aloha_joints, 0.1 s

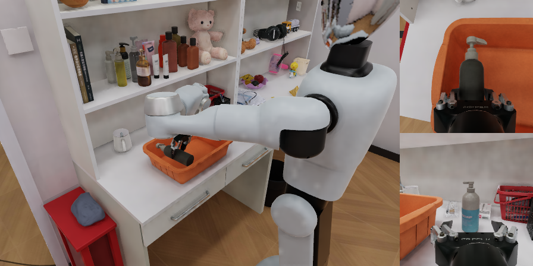R joints -34 28 -47 81 67 30 8, 603 -342 85, 95 25 -18, 25 -97 0, 84. L joints -16 -67 73 -84 -154 19 -75, 550 65 103, 26 14 -95, 4 -99 -14, 53. Camera -159 778 835, 54 -66 -53, -78 -63 0
[-0.280, -1.166, 1.271, -1.460, -2.681, 0.339, -1.314, 0.52, -0.598, 0.490, -0.812, 1.420, 1.168, 0.525, 0.148, 0.82]

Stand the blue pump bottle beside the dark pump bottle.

[-0.292, -1.148, 1.273, -1.502, -2.641, 0.310, -1.312, 0.29, -0.598, 0.490, -0.812, 1.420, 1.168, 0.525, 0.148, 0.83]
